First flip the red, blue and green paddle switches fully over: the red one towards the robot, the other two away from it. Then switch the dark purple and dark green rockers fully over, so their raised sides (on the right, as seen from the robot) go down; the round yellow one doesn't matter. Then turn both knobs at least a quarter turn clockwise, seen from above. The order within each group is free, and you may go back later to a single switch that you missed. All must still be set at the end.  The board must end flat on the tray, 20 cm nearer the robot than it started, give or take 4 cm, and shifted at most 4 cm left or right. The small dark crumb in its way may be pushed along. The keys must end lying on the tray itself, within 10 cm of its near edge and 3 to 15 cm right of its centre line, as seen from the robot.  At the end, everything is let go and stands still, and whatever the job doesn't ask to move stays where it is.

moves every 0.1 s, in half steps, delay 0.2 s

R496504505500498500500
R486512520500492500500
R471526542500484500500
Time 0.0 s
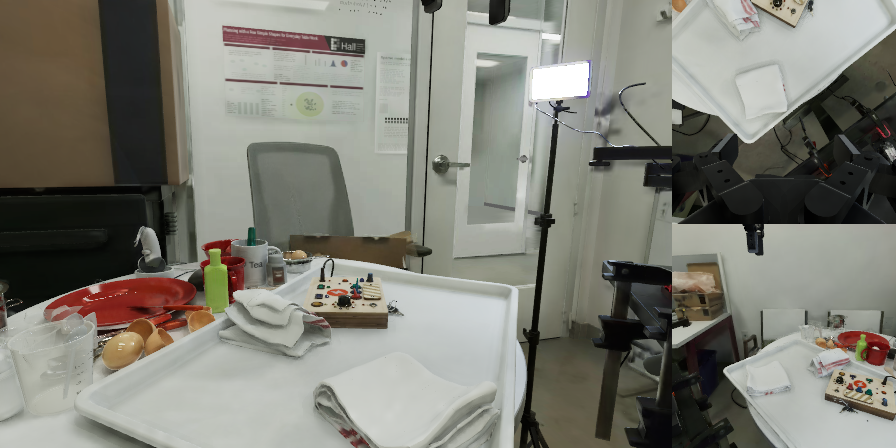C510 R538464366501600497591500542085

R456544565500474500500
R444562584499466502500
R437580599499460502500
R436596611499456502500
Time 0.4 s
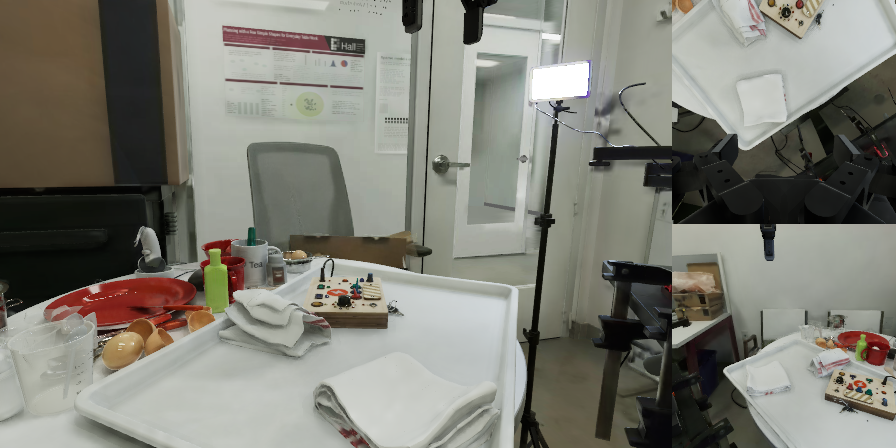C510 R531471376501600498584500555085

R436612616502452501500
R440628620502448501500
R449640615502446501500
R458652611500444500500
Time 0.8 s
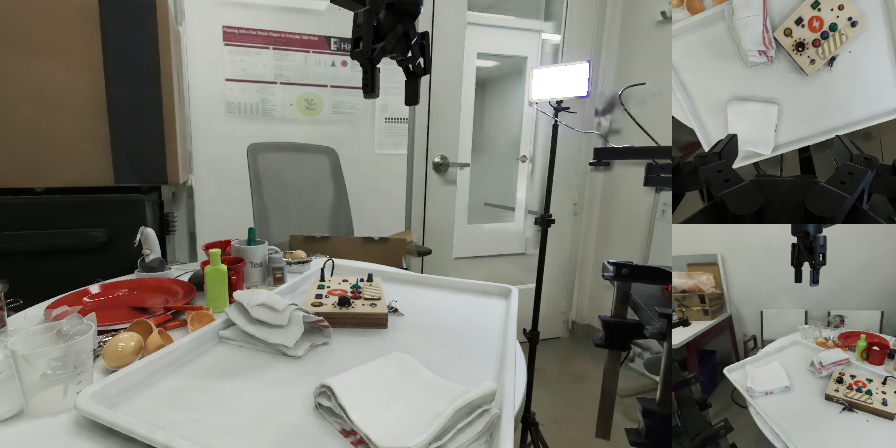C510 R519489397500600499564501577085

R469656603500446500500
R478658592500448500500
R488652576500452500500
R495642562500456500500
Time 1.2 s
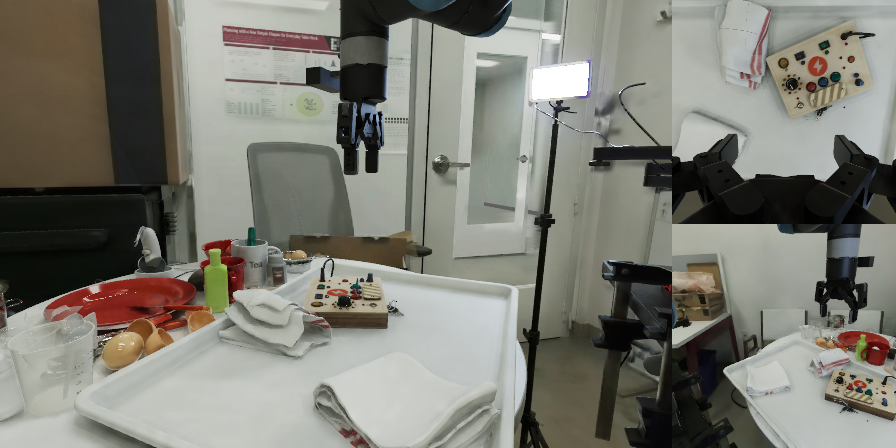C510 R512516416500600500535500594085

R501628549498460499500
R504608537498468499500
R506582525498476499500
R507552512500486500500
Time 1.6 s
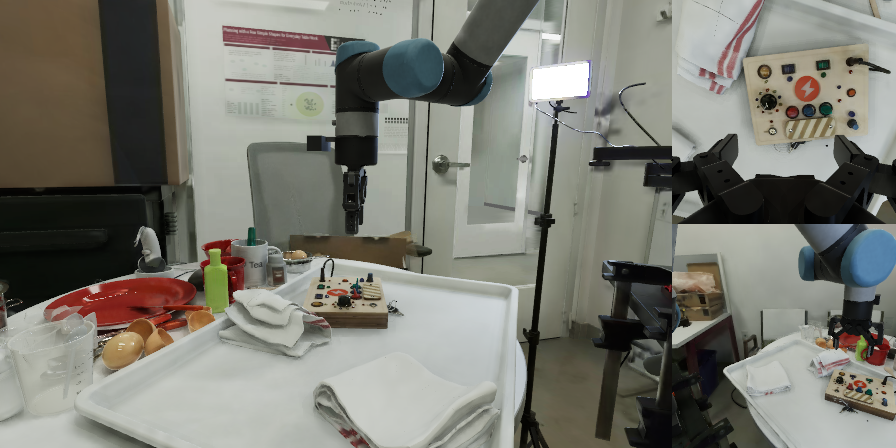C510 R511537425500600500512500599085

R505526504500494500500
R504510500
R504506497
R504504497
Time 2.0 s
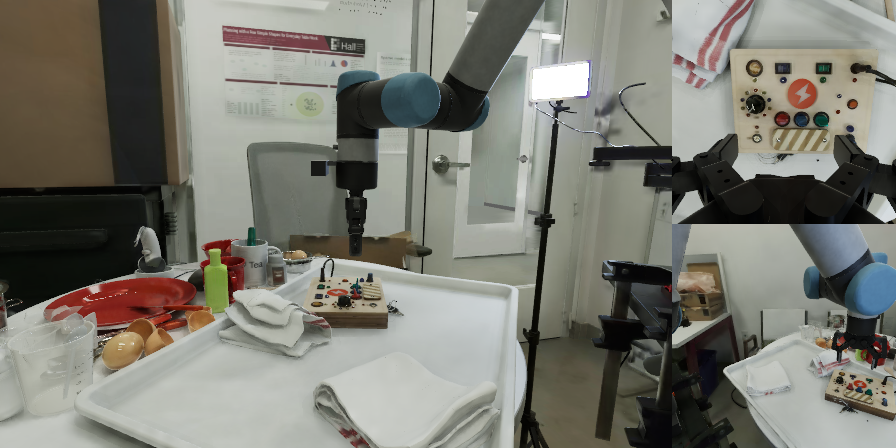C510 R511545428499600500504500600085

R504504497
R504504497
R502504496
R502504496
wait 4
R494510499500500500460
R486520498500500500460
R486520498500500500460
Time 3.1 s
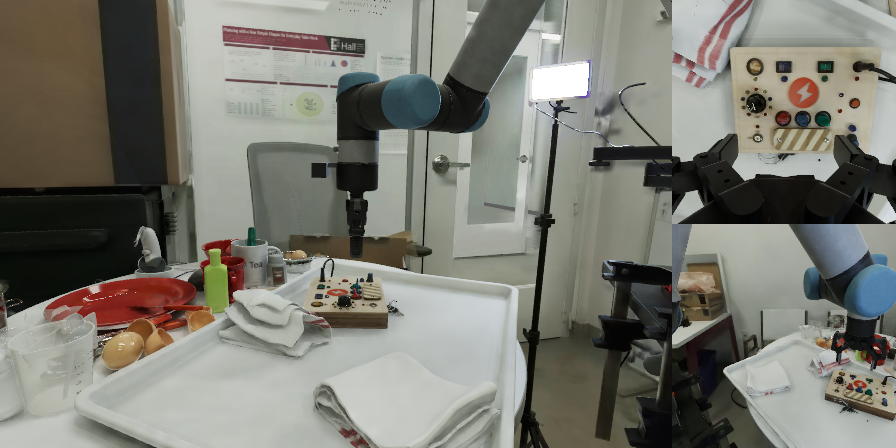C510 R512546428500600500504500600083

R485520499500500500460
R484520501500500500460
R484516501502500501460
R487516500502500501474
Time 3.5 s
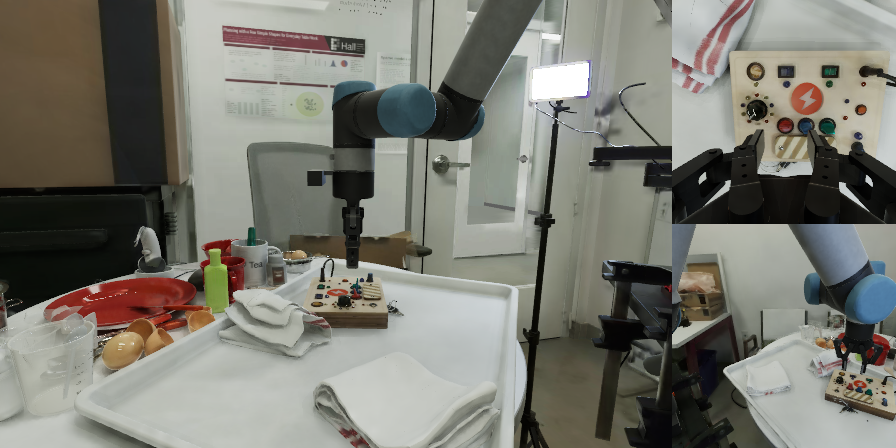C510 R509550427500600499504501600026

R487518500502500501488
R487526500
R487526500
R490524502
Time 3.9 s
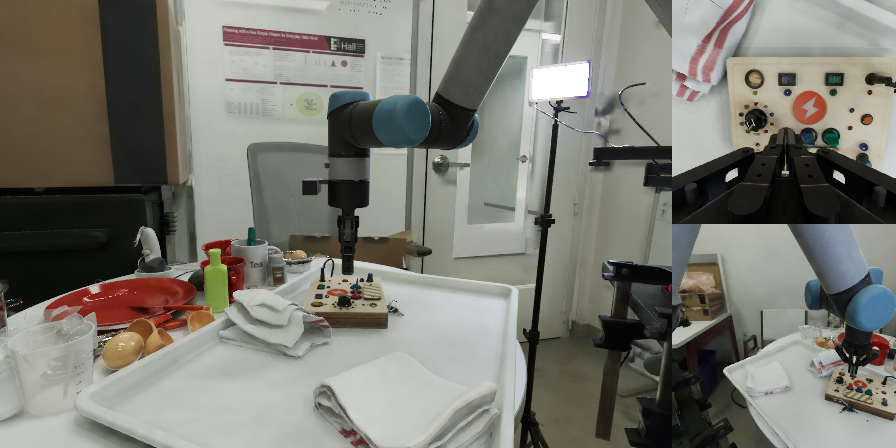C510 R507554427500600500504500600001

R492524503
R496522505
R498524504
R505514503
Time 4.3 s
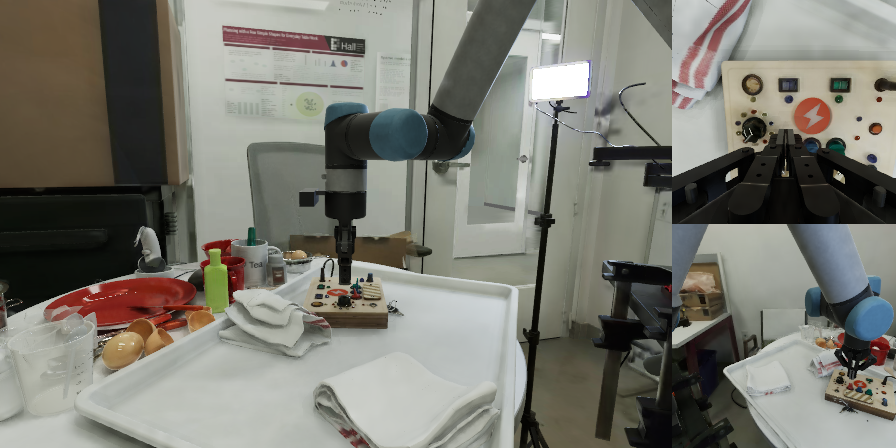C510 R507558426500600500504500600001

R513508502
R517502501
R516502503
R512500503
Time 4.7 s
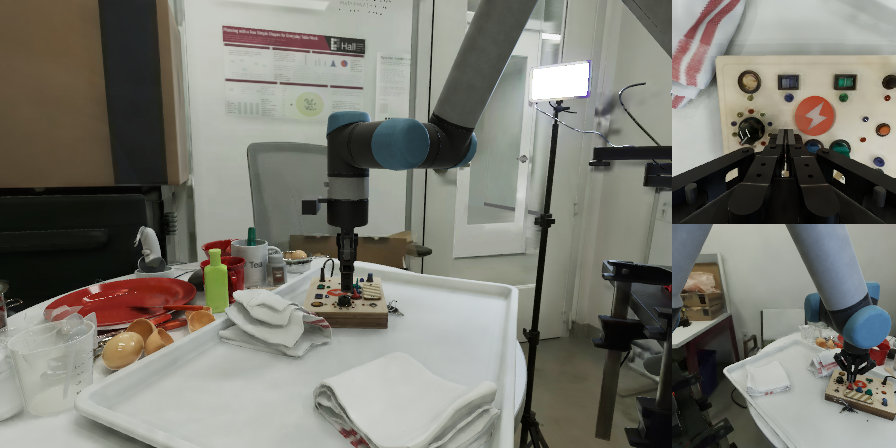C510 R508561426500600500504500600001

R509498504
R505496503
R503496504
R500486504
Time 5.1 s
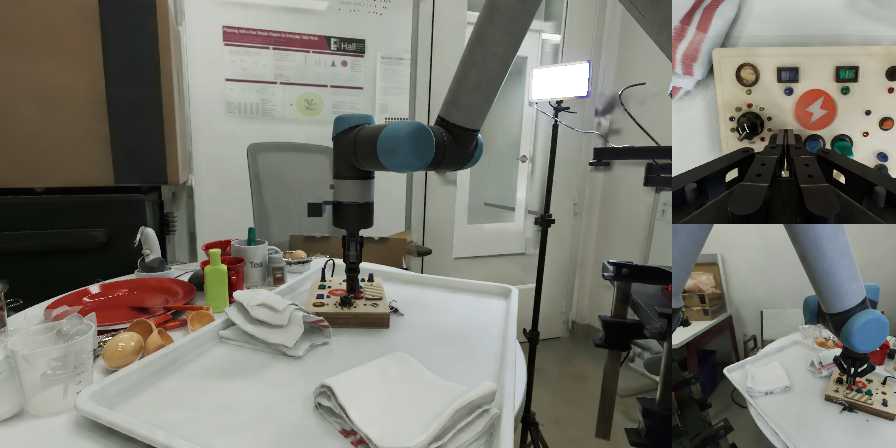C510 R510562426500600499504501600001

R499476506
R505472513
R513476519
R521484526
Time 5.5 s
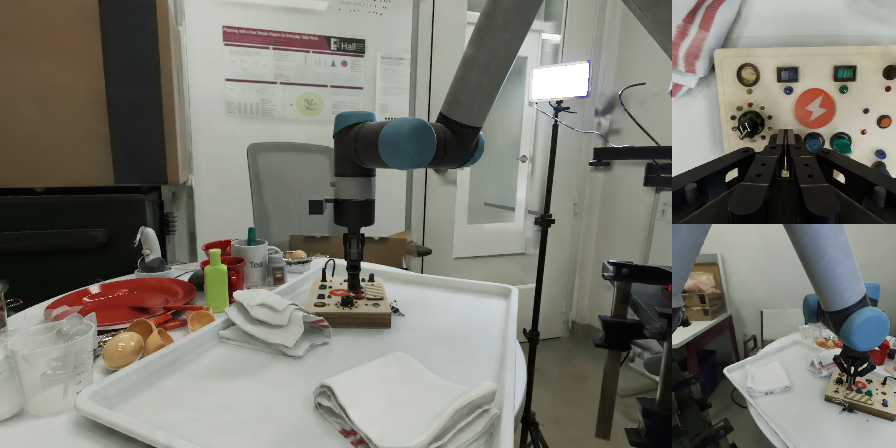C510 R511560426500600499504501600001

R523490526
R516494519
R514494518
R518496518
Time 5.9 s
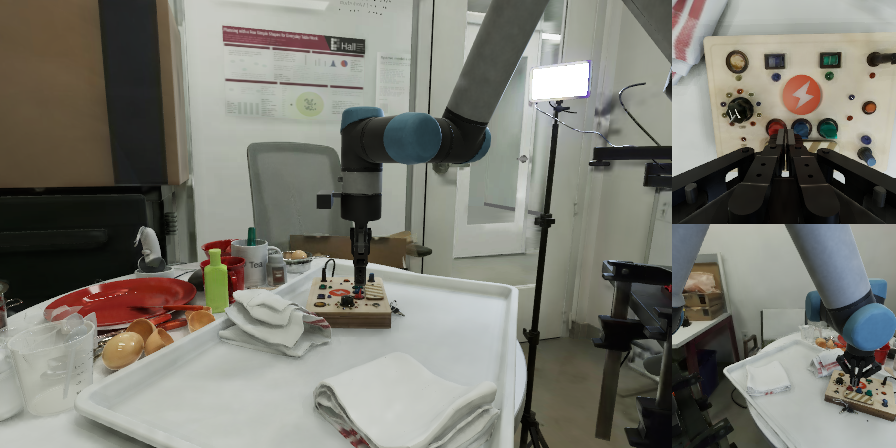C510 R515559430500600499504501600001

R519504520
R515510516
R497510510
R488504506
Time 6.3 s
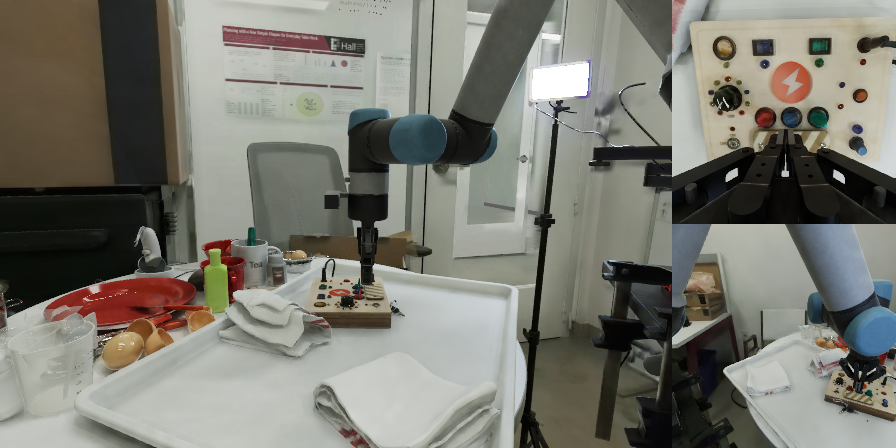C510 R517560432500600499504501600001

R483500503
R488502503
R488502503
R489502504
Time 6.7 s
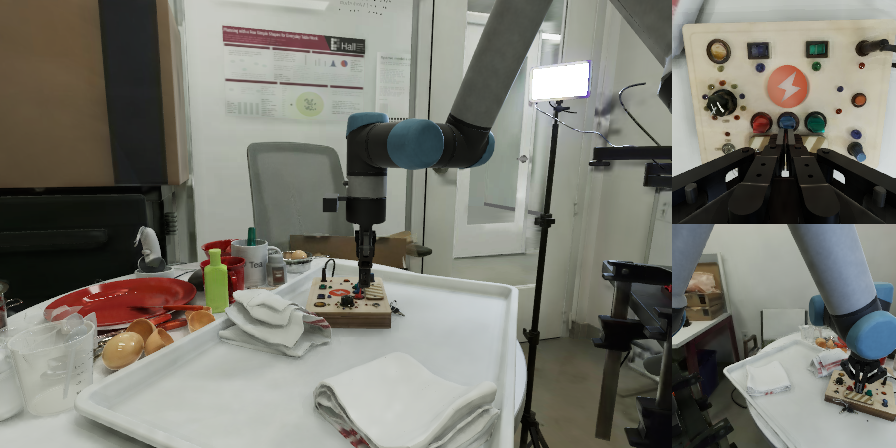C510 R516561433500600500504500600001

R490500502
R493500501
R503496504
R513494506
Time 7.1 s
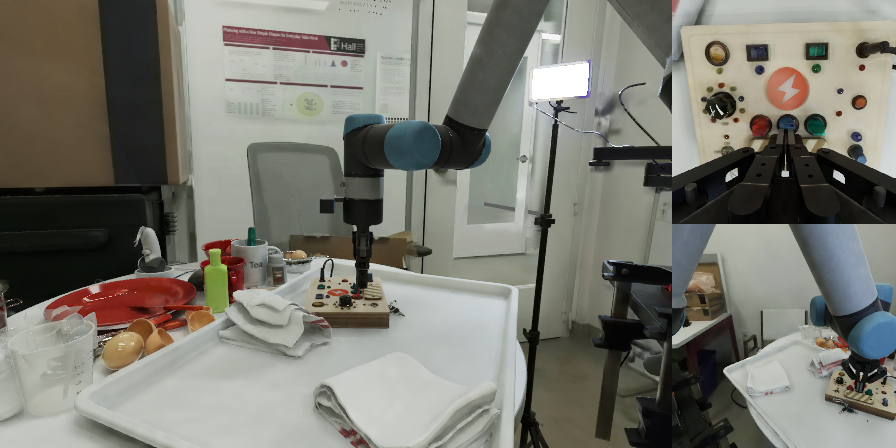C510 R515561433500600500504500600001

R517492515
R516492521
R509492528
R505494531
R500494524
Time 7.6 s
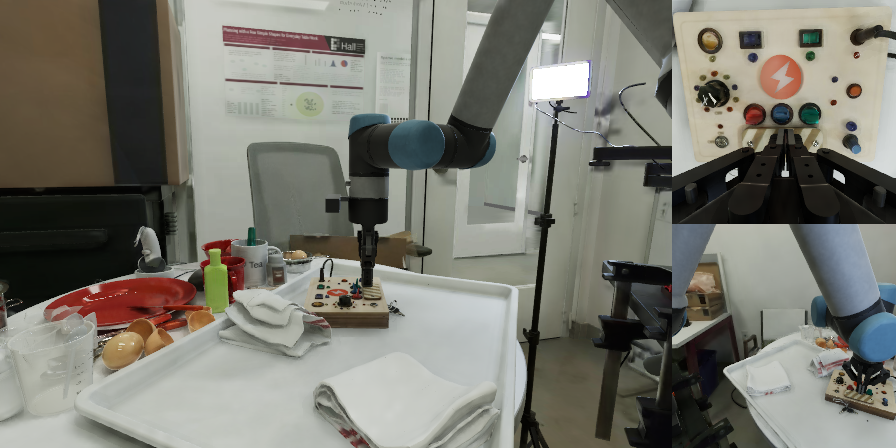C510 R518561435500600499504501600001

R499496521
R498496519
R491498518
R487498509
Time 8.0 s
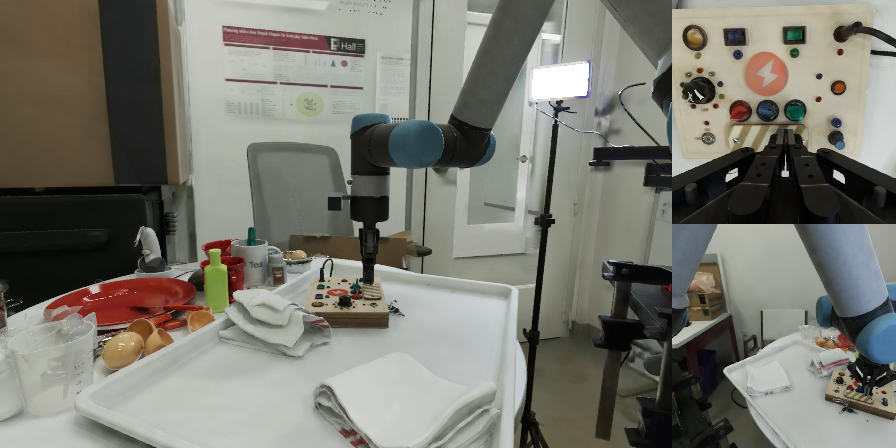C510 R518561439500600500504500600001

R485500504
R485500504
R485502504
R488500503
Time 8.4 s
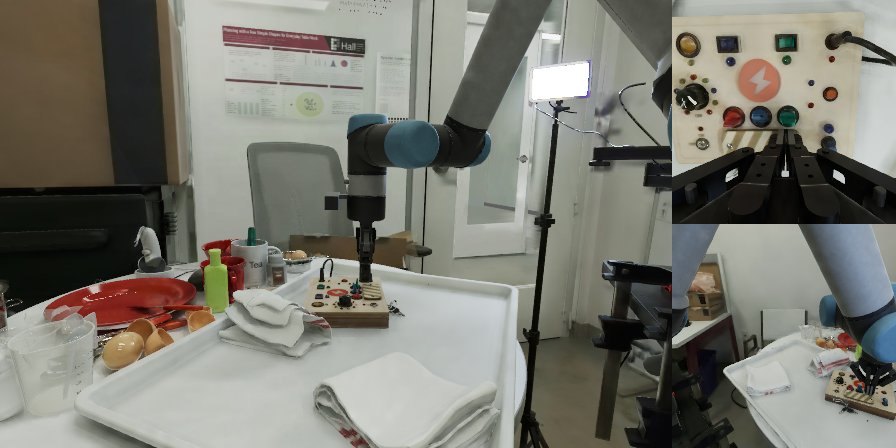C510 R516561440500600500504500600001

R488500501
R490500502
R490500502
R493500501
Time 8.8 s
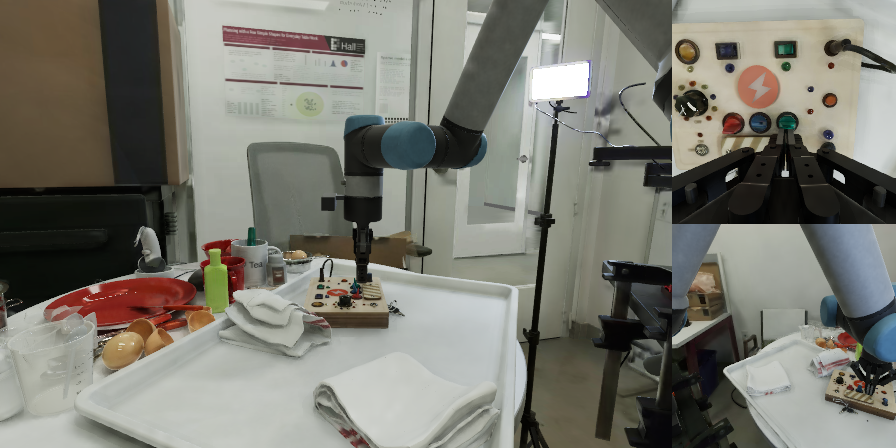C510 R515561440500600500504500600001

R496488500
R499476502
R501468503
R501478503
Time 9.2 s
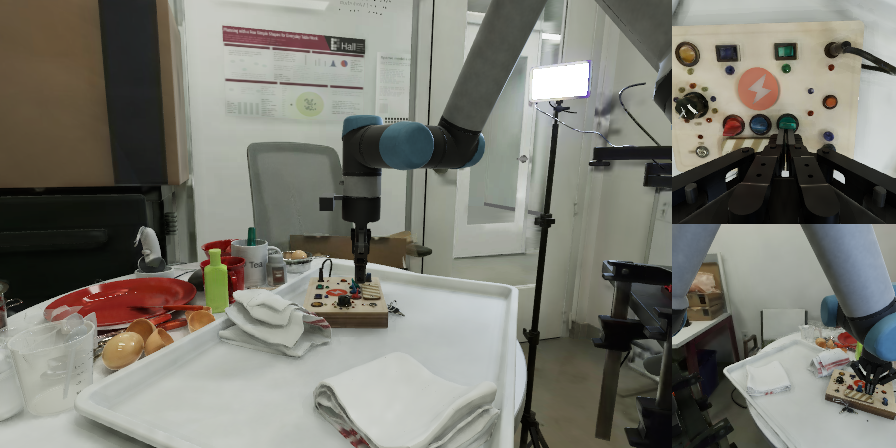C510 R515560440500600500504500600001

R499488502
R499494502
R499494502
R499496502
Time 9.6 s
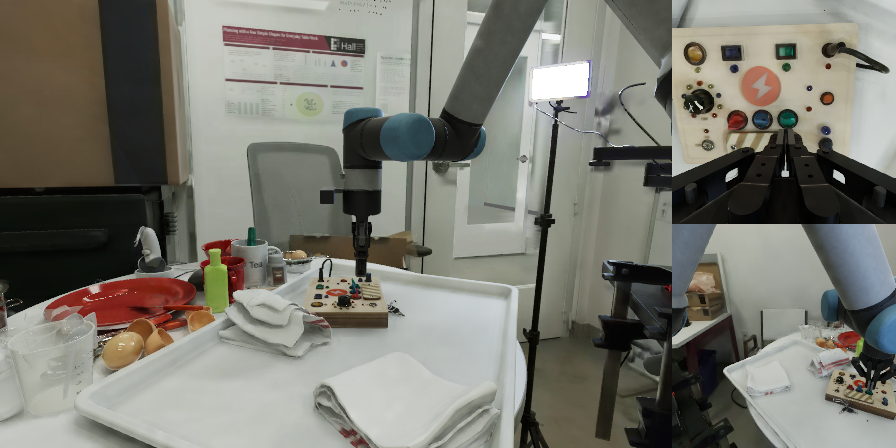C510 R515558440500600500504500600001

hold
hold
hold
R490498497500498500540
R480498495500498500540
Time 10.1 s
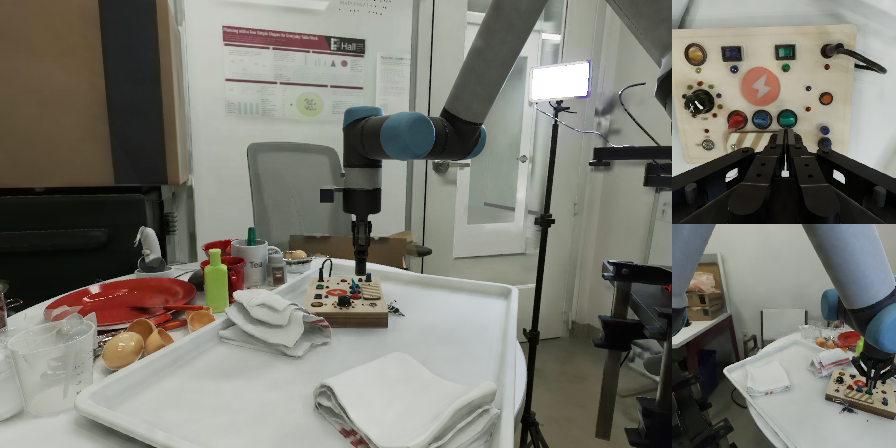C510 R515557440500600500504500600001

R470498492500498500540
R469502492500500500528
R467504491500500500516
R466506488501500498505
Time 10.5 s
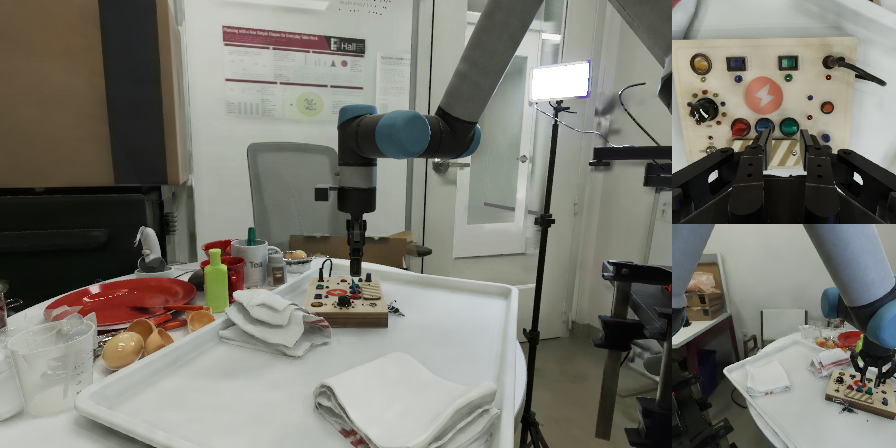C510 R511557439500600500503500600038

R477506491
R477508491
R477508493
R469510492
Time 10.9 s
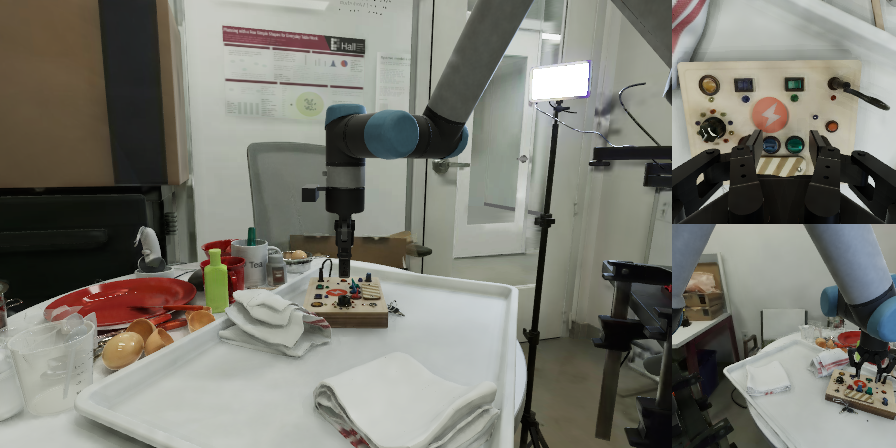C510 R506557438500600501503499600042

R469512490
R471514491500498500500
R473514492
R475516492
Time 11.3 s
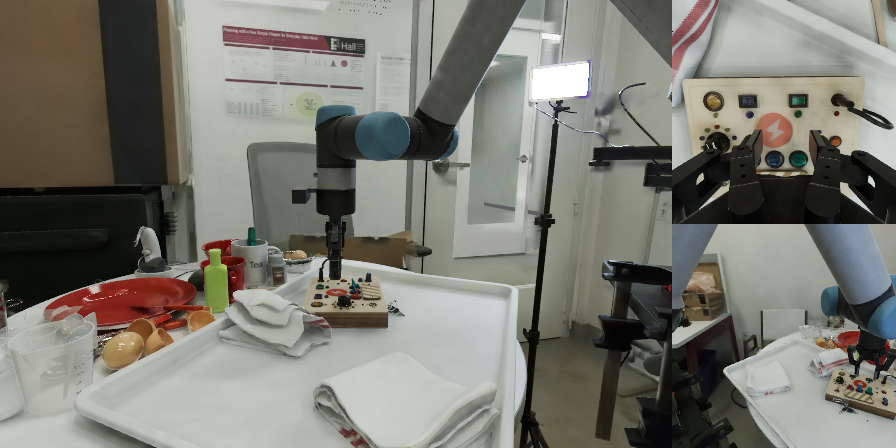C510 R501558437500600501503499600042

R475518492
R477520493
R479520497500498500500
R484520497
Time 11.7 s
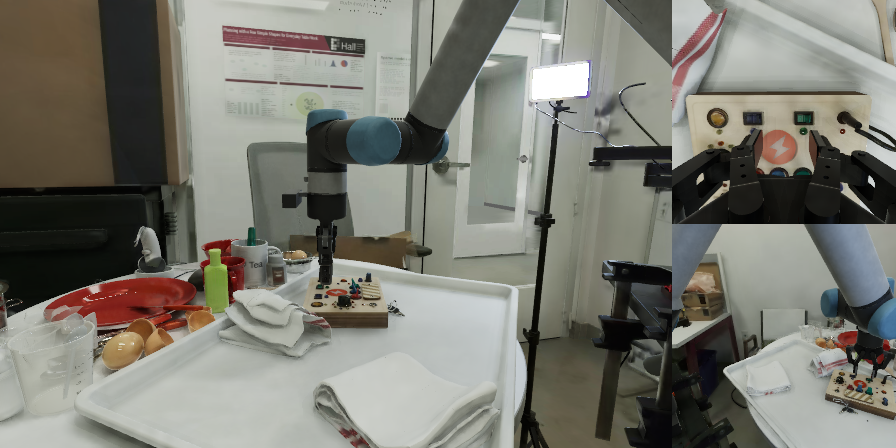C510 R497560436500600501502499600042

R486522498
R490520497
R494518499
R498512499
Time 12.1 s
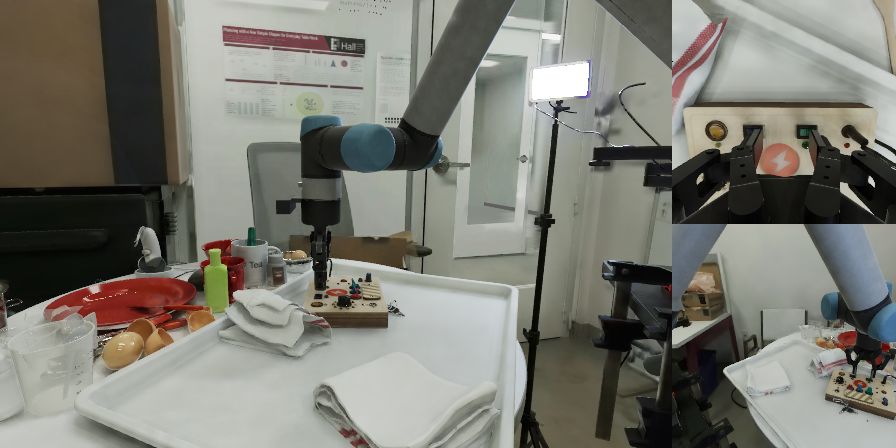C510 R495562435500600501501499600042

R497510501
R497508501
R499510502
R499508502
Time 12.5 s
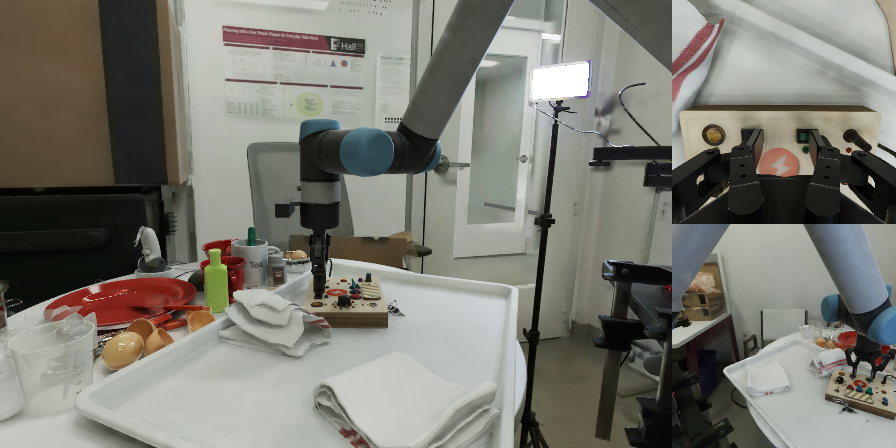C510 R494564436500600501501499600042

R499508502
R500508500
R500508500
R500508500
R500506500
R500504500
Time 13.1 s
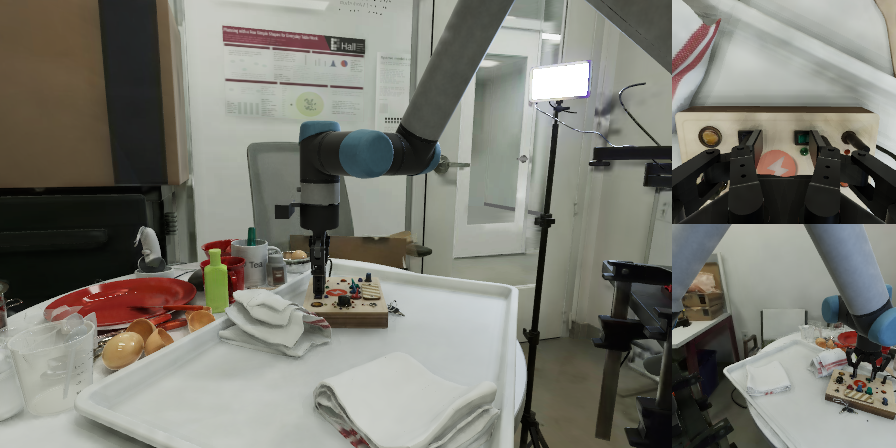C510 R494564436500600501501499600042

R500504500
R501496498
R501488498
R505478494
R508472493
R510468489
R509468491
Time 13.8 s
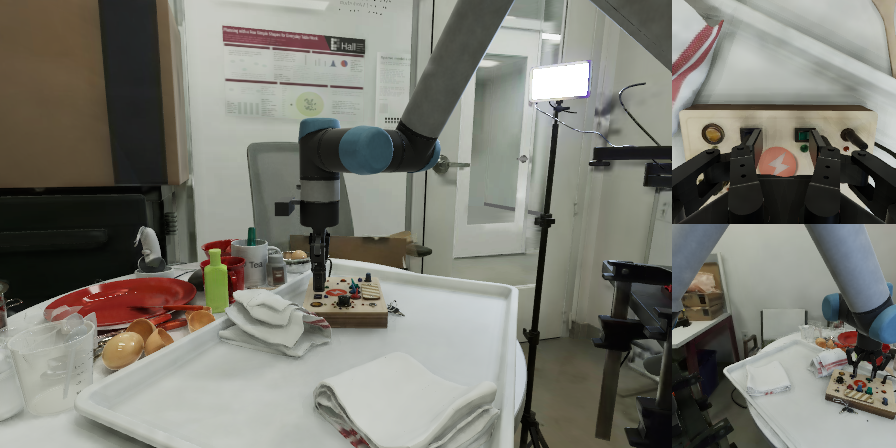C510 R495562435500600501501499600042

R507472490
R504482495
R501492498
hold
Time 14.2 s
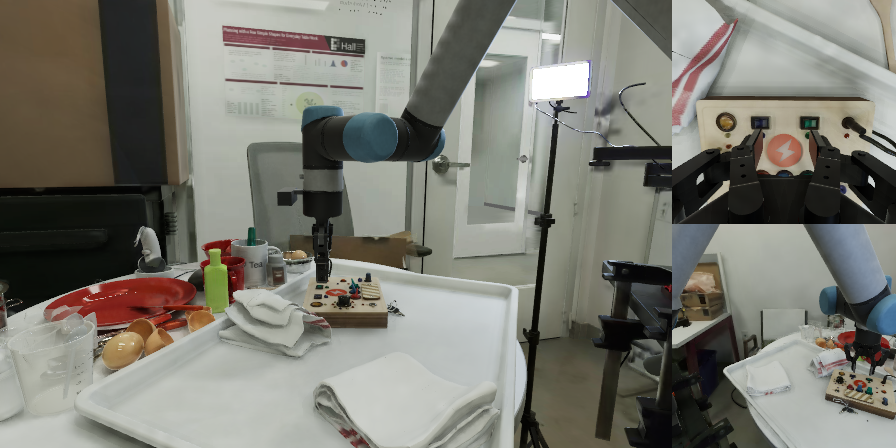C510 R496557434500600501501499600042

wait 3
R507498490500494500500
R521500466500480500500
R538502438500462500500
R548502419500450500500
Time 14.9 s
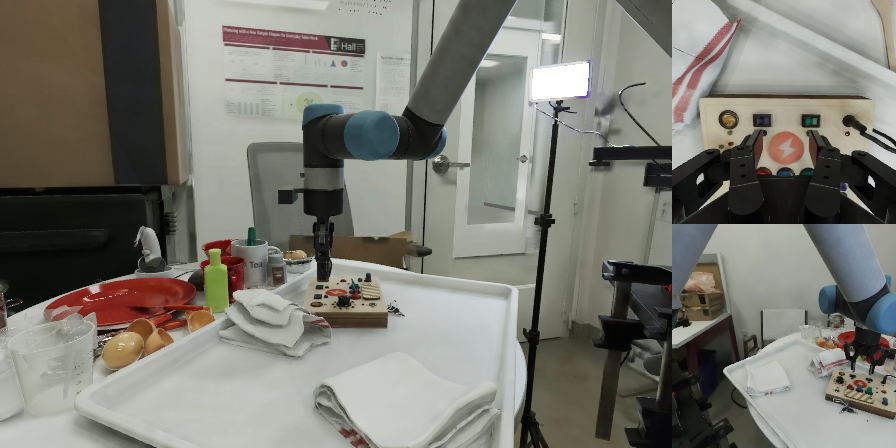C510 R497557433500600501499499600042

R547500420498450499500
R535500441498464499500
R516498472500482500500
R503498493
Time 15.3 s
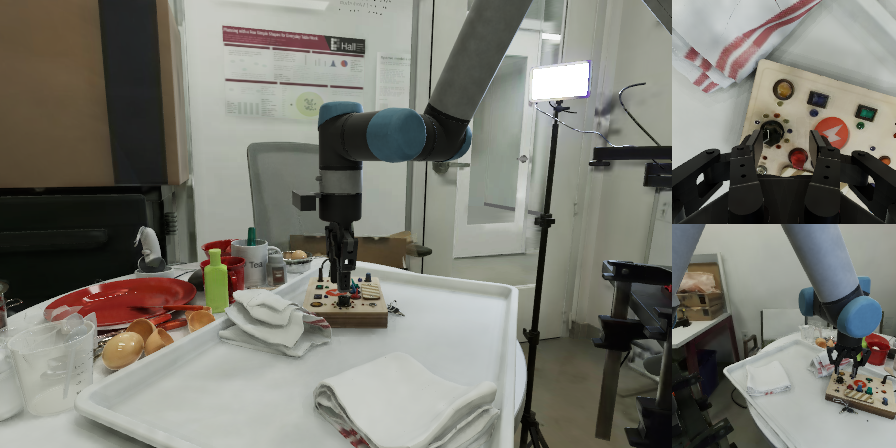C510 R506558418501600500469501595042

hold
hold
hold
R498508499500500500489
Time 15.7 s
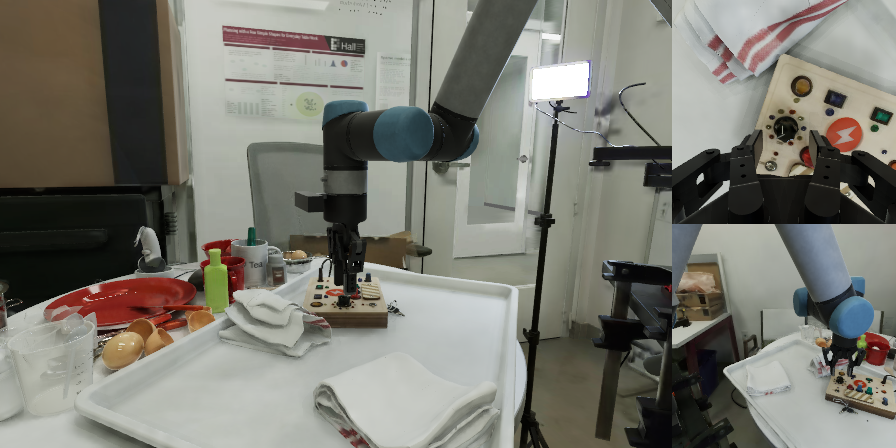C510 R506558418500600500467500594042

R498518499500500500489
R498520499500500500491
R498518499
R498518499
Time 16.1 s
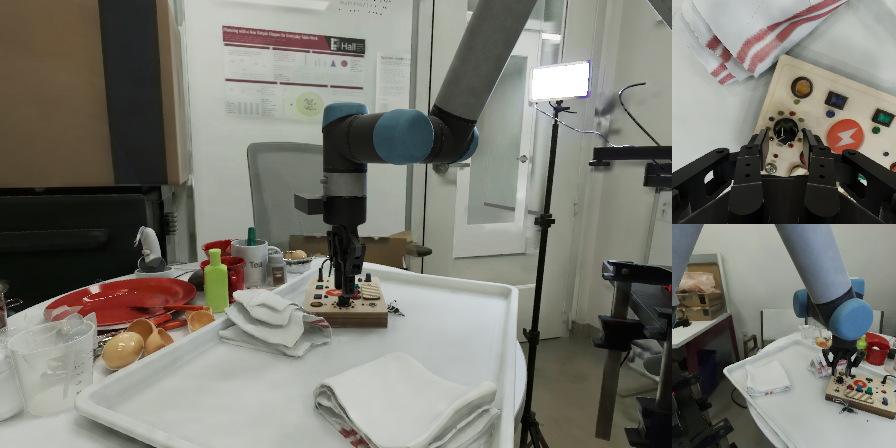C510 R506560418500600500467500594032

R500520500
R500516500
R500512500
R500508500
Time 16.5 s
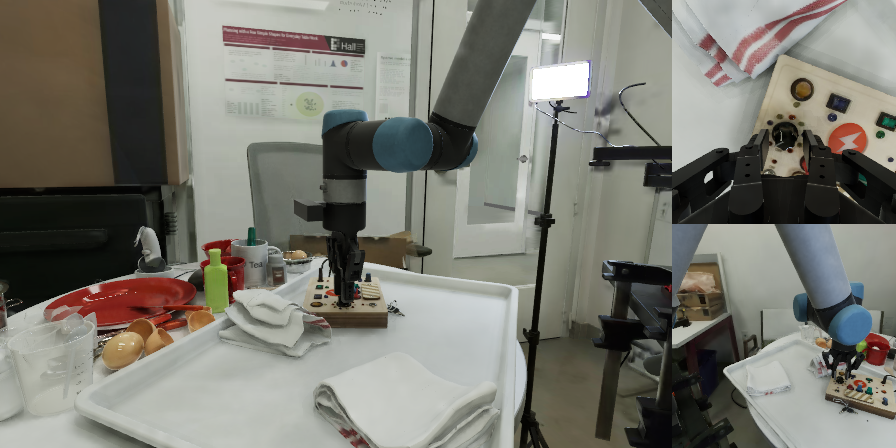C510 R506562418500600500467500594032

R500506500
R500504500500500500488
R500502500500500500488
R500500500500500500489
